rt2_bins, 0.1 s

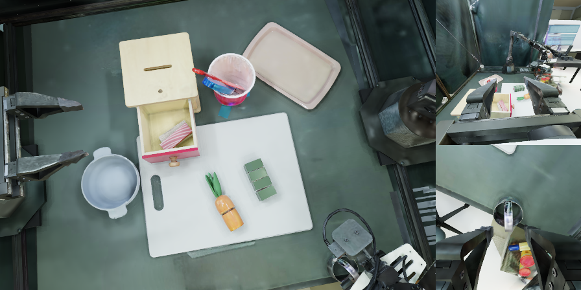R -291 -243 88, -1 0 -100, 45 -89 0, 40. L 14 171 298, 3 -100 3, -100 -3 7, 63. Camera -124 -1 705, 20 -4 -98, -17 -99 0

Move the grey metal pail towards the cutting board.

0 128 128 127 129 128 128 142 128 128 128 128 128 128 0
